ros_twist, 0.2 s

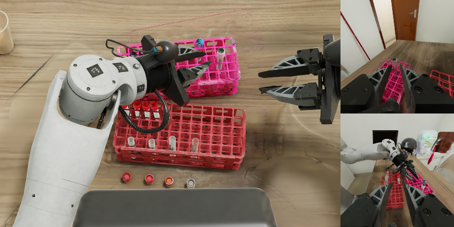R 380 -149 228, 16 89 -43, 98 -18 0, 30. L 496 -58 124, 50 -77 -40, -86 -50 -12, 25. Camera 6 -4 859, 45 1 -89, 0 -100 -1

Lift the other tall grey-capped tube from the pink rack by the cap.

right_twist: {linear: {x: 0.000, y: 0.000, z: 0.000}, angular: {x: 0.00, y: 0.00, z: 0.00}}
right_gripper: {position: 0.030}
left_twist: {linear: {x: 0.036, y: -0.044, z: -0.024}, angular: {x: 0.00, y: 0.00, z: 0.00}}
left_gripper: {position: 0.026}
